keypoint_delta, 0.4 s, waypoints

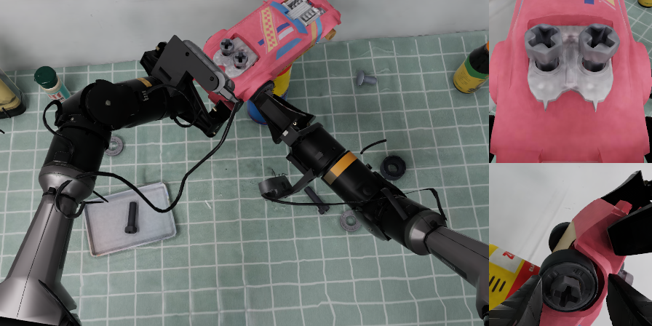R 37 723 334, -68 0 73, -37 -87 -34, 42. L -47 707 360, 57 64 50, 66 0 -75, 93. Camera 953, 0 95 32, 100 0 0

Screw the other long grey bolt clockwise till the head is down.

R502502502500493499505510506 L500500500494500507509501492
